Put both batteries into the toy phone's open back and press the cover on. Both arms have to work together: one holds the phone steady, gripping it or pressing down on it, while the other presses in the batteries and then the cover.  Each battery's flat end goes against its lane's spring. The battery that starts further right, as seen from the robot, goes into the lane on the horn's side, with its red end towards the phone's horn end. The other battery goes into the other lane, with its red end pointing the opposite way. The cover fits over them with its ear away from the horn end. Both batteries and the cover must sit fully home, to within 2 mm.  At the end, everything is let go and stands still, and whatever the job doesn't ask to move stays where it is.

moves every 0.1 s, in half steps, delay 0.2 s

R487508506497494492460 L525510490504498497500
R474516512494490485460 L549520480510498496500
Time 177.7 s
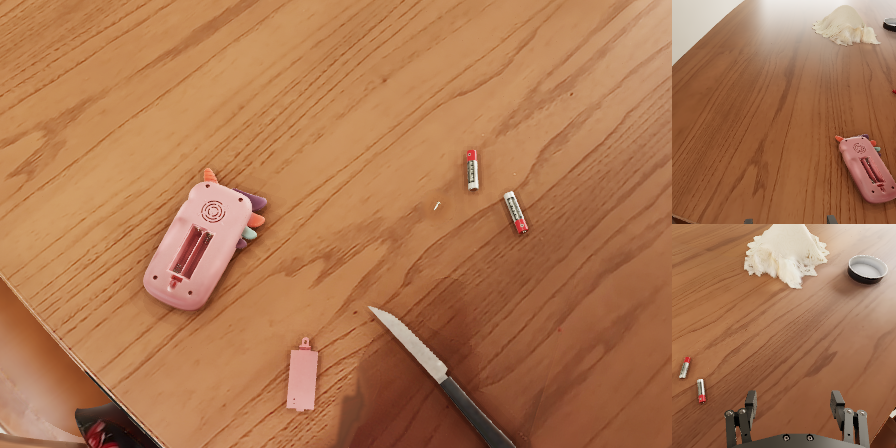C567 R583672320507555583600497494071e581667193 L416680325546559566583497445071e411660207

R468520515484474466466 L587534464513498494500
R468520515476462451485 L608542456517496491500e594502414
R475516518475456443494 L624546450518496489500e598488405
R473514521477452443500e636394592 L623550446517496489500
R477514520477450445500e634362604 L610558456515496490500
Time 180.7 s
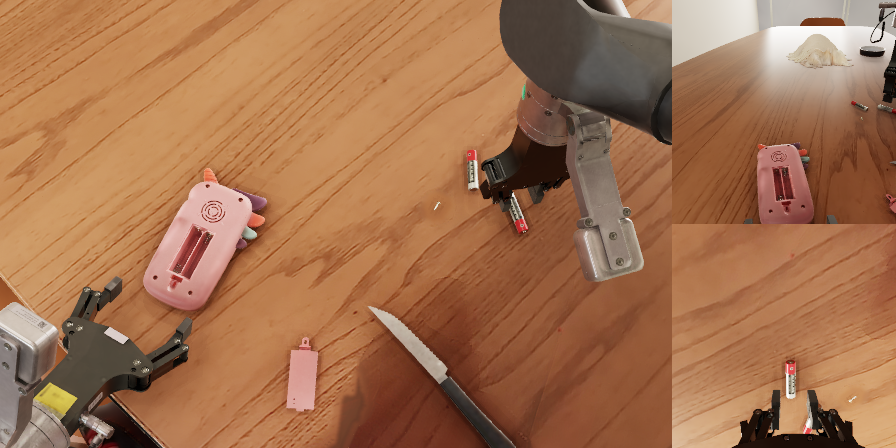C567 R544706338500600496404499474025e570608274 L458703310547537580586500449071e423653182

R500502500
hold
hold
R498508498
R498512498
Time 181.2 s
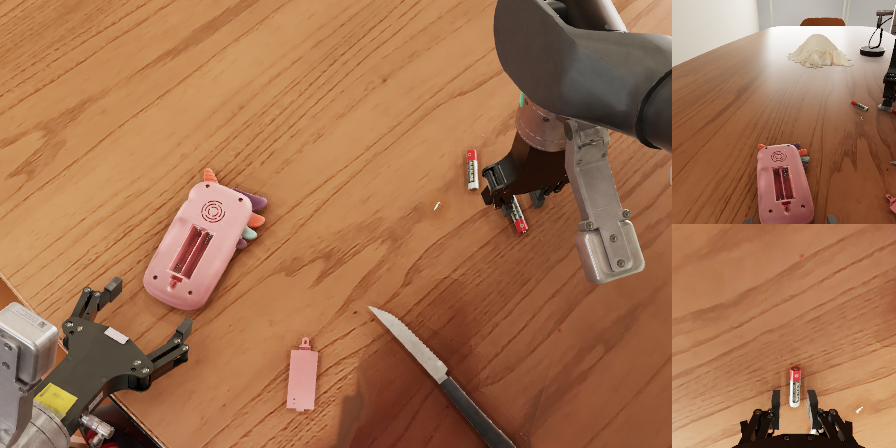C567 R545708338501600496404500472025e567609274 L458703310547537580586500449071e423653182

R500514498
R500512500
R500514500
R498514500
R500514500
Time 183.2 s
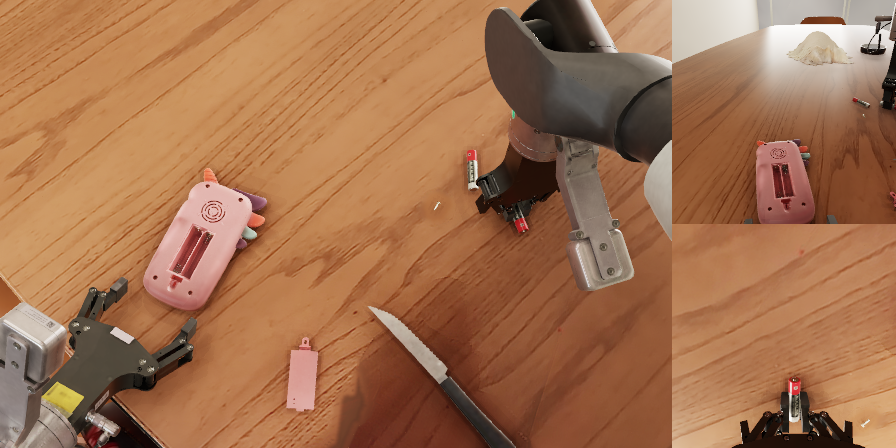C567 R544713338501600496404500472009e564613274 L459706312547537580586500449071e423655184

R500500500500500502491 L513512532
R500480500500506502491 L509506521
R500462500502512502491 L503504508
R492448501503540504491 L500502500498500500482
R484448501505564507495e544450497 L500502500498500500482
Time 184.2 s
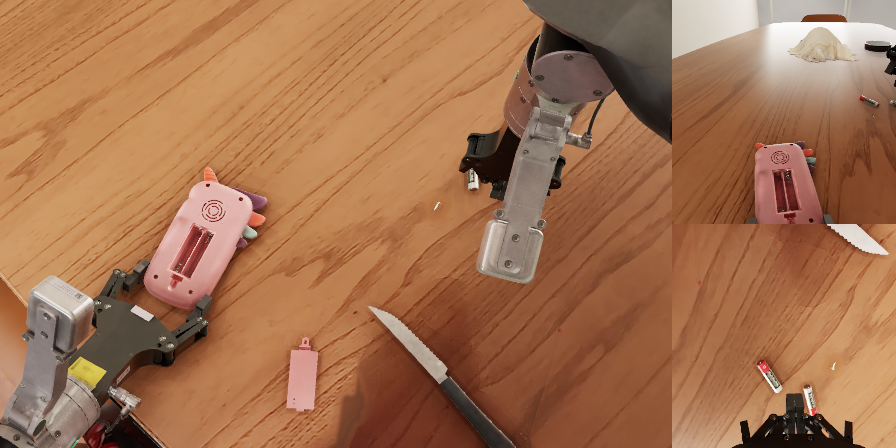C567 R539702338493600501403493522000e575603273 L462710318547537580586500449063e425659190

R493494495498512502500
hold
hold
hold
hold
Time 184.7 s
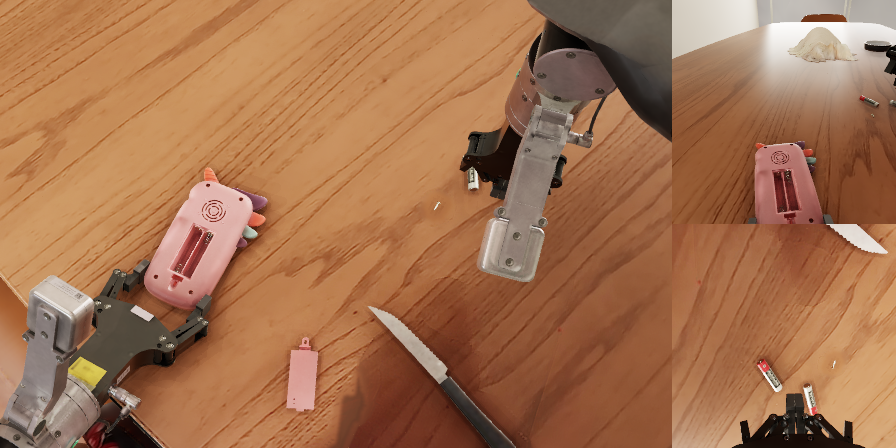C567 R539701338493600501404493527000e575603273 L462710318547538580586500449063e425659190

R510510498499482496525
R520516497499464494525
R526526496497450492520
R528532496494440491500
R517532495495454493500
R505528495495470497500
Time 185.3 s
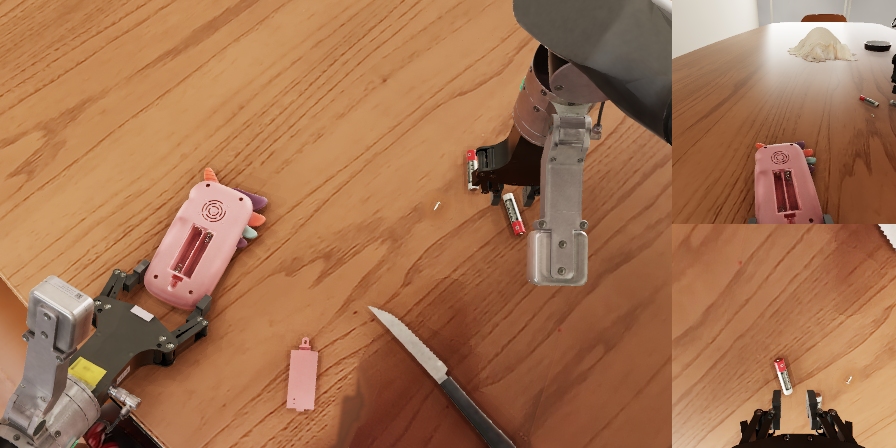C567 R543705338498600498400498498024e572605274 L462710318547538580586500449063e425659190

R500516498498486498500
R498506498
hold
hold
hold
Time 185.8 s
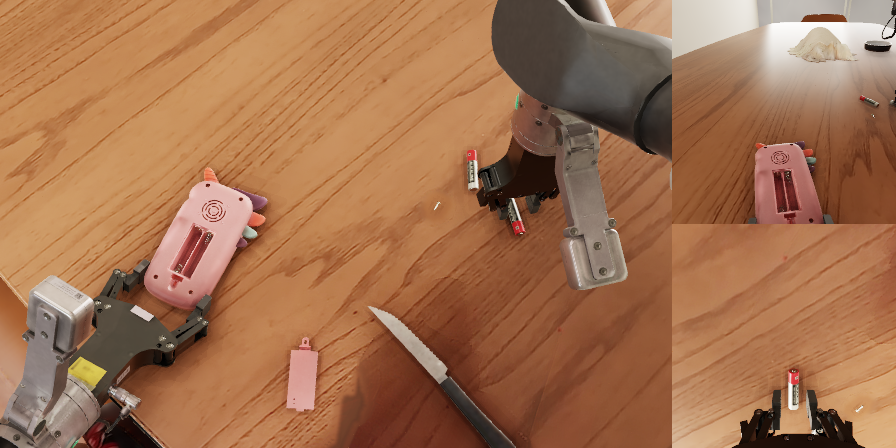C567 R544709337501600496402500479024e568609274 L462710318547538580586500449063e425659190

hold
R500506498
R500510500500498500500
R500514500
R500514500
R500514500
R500514500
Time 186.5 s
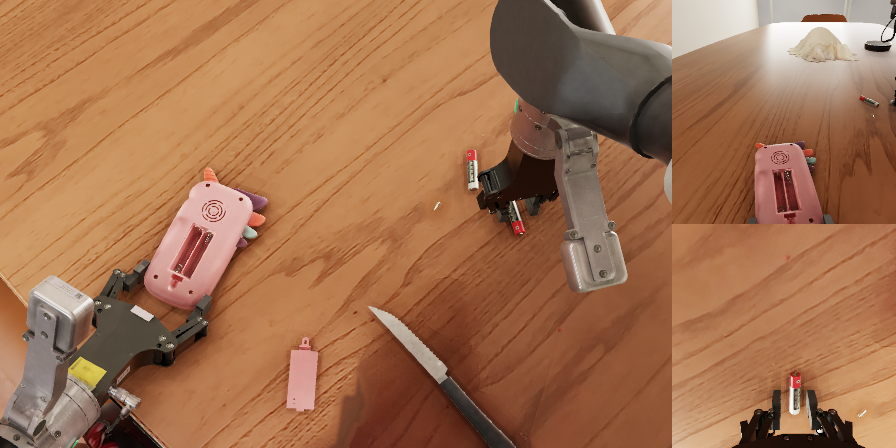C567 R545711337501600496402500478024e567611274 L462710318547538580586500449063e425659190

R500514500
R498514500
R498508500
R500506498
R500500500
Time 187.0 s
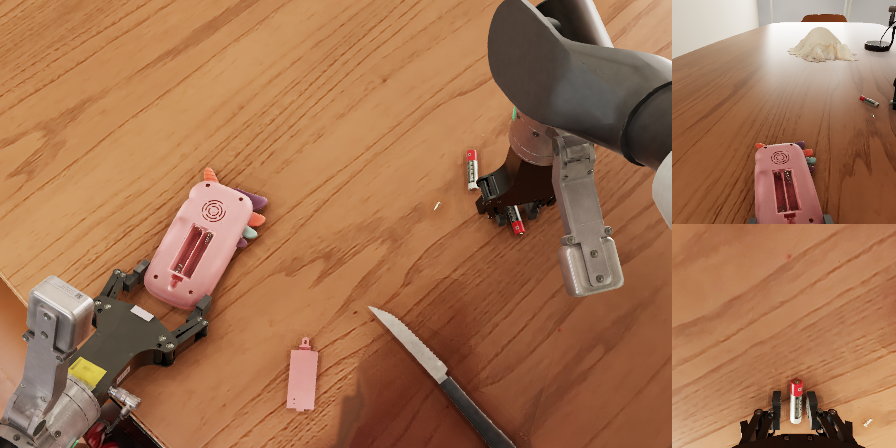C567 R545714337501600496402500479024e566613274 L462710318547538580586500449063e425659190

hold
R500498500
hold
R498498498500500500476
R498496498500500500476
R498496500500500500486
R501498504500500500491
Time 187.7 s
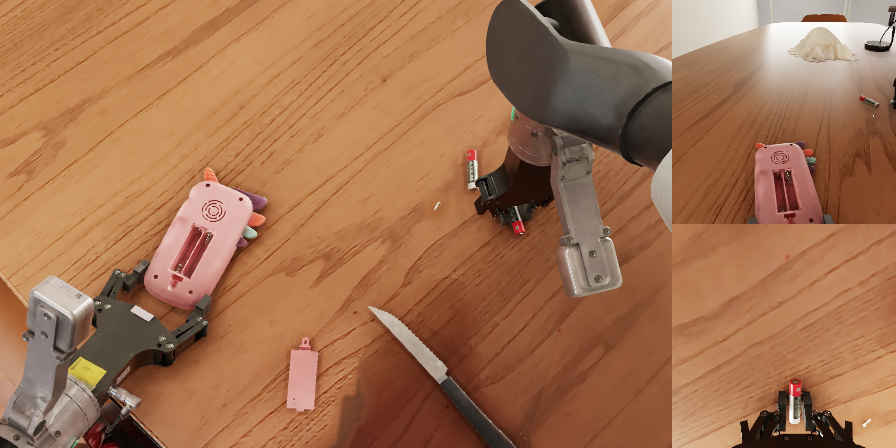C567 R544714337501600496402500478012e565613274 L462710318547537580586500449063e425659190

R500498502500500500491
R498500500500500500491
R498482500502506502491
R500462502502512502491
R496448503503538504491
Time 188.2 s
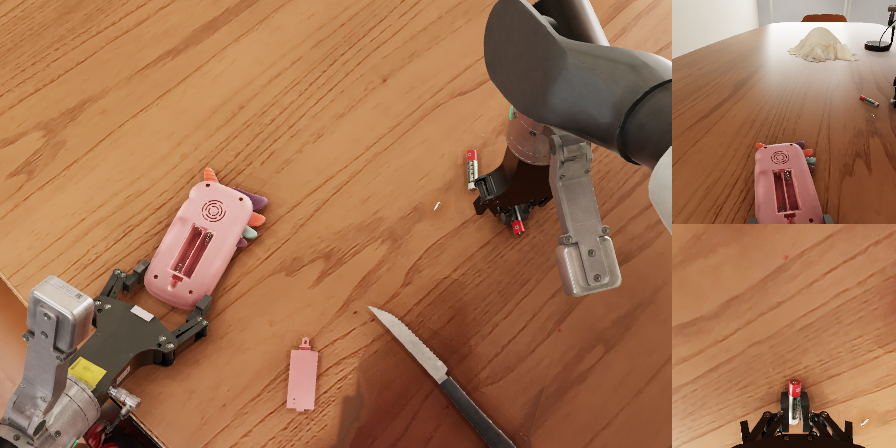C567 R544713337501600495402500479009e566612274 L462710318547537580586500449063e425659190

R486446502505562507491
R473452496503574508491
R465460496501576508491
R448478494502574510491
R446488492500574512491
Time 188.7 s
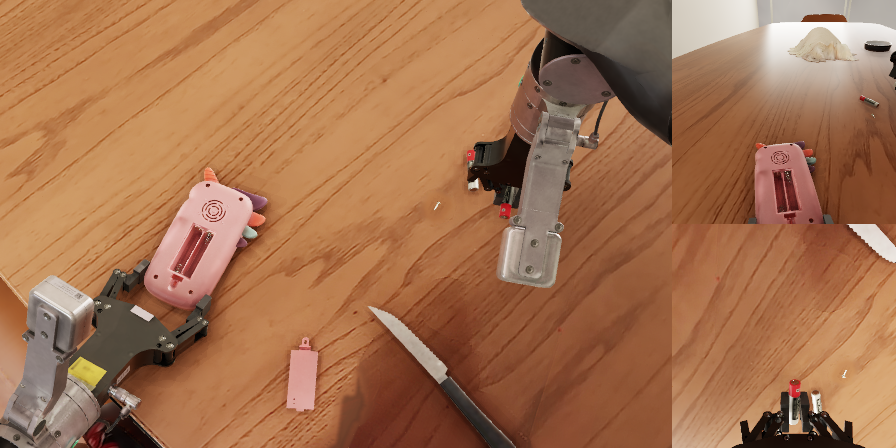C567 R539702336495600499404495526009e575604273 L462710318547537580586500449063e425659190

R444494489498574512491
R444496489496574513491
R441498487494574515491
R440500489495574517491
R442500491493574517491
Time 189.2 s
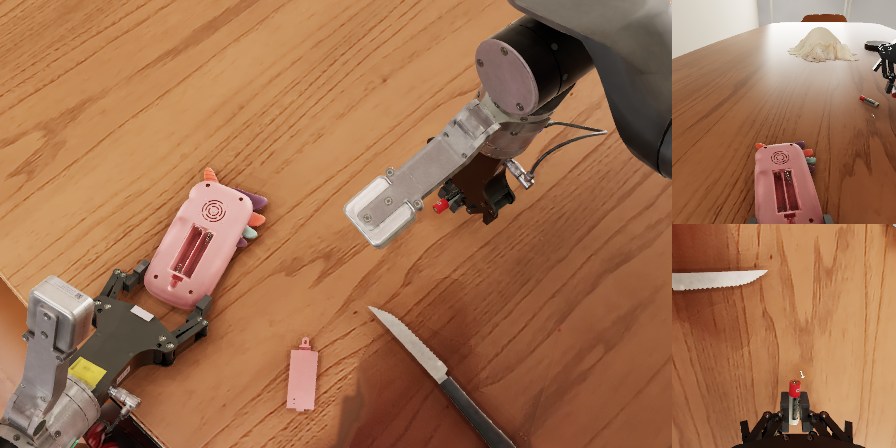C567 R526700335486599505444488582009e579604272 L462710318547537580586500449063e425659190

R442500489491574518491e505548493
R442498489489574518491e501558492
R437500486485572521491
R438500490485572521491
R435500488485572523491
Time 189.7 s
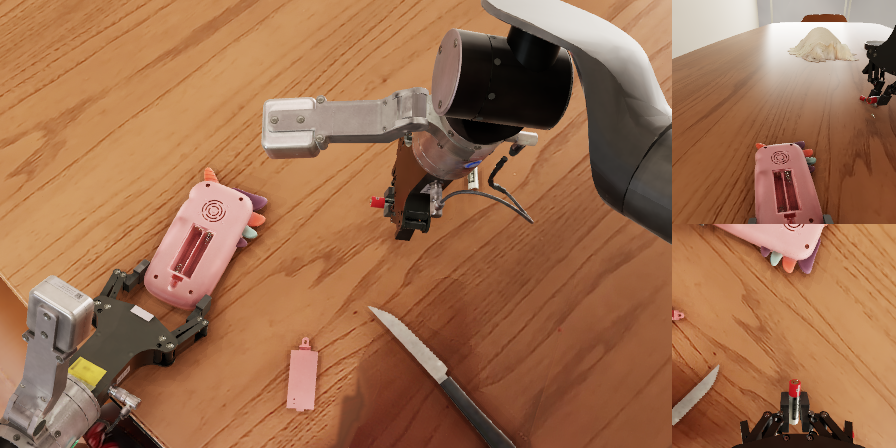C567 R512699333477597511512492599009e579614270 L462710318547537580586500449063e425659190

R433502484482572525491
R432502482480572526491
R430502481478570526491
R438500490477580524491
R431500485470590527491e438586457
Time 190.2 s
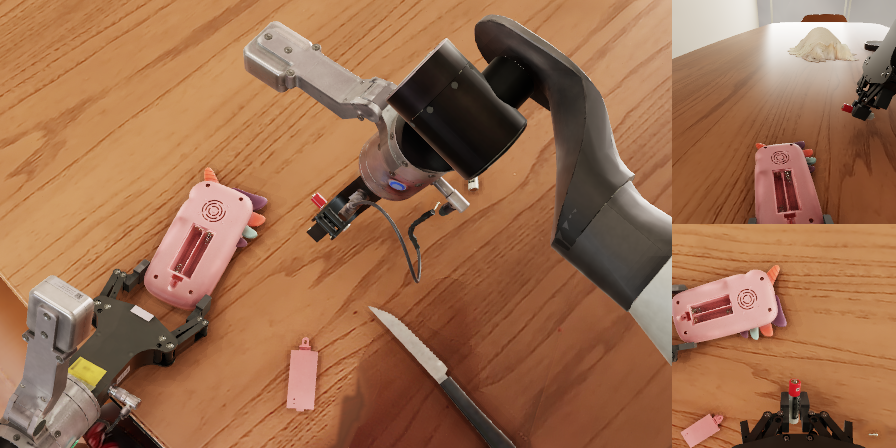C567 R497699331466593515566512575009e574633265 L462710318547537580586500449063e425659190

R423504476463598532491e436584456
R423506472455602536491e438572457
R426508465451600536491e443560461
R430508467455588534491e450546465
R434502478464572530491
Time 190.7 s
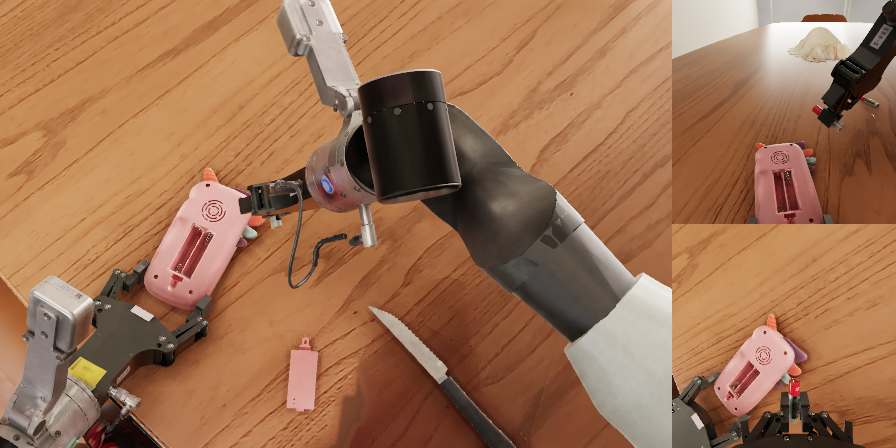C567 R483697331458588522591539517009e565644259 L462710318547537580586500449063e425659190

R429504485477548522491
R418510483484530515491
R439526487493514507491e473490508
R464538490e494486513
R496530501
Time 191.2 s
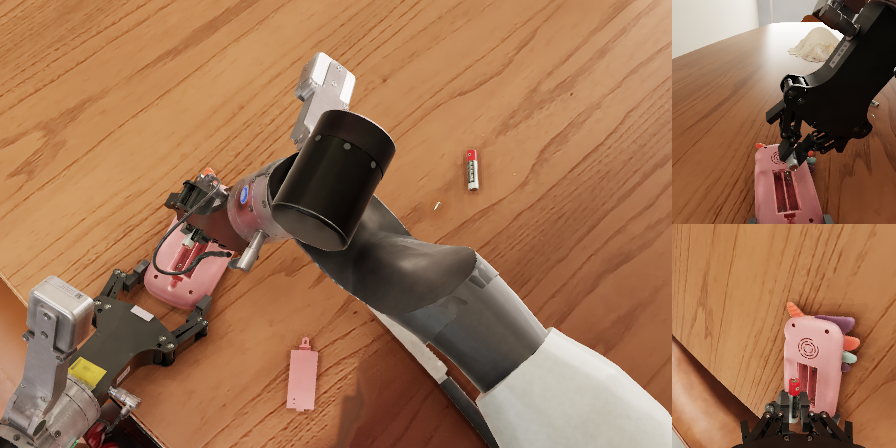C567 R465699326451584524576554464009e553651254 L462710318547537580586500449063e425659190

R504514501
hold
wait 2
R502510502500502500491
R503520504500506500491
R504526501
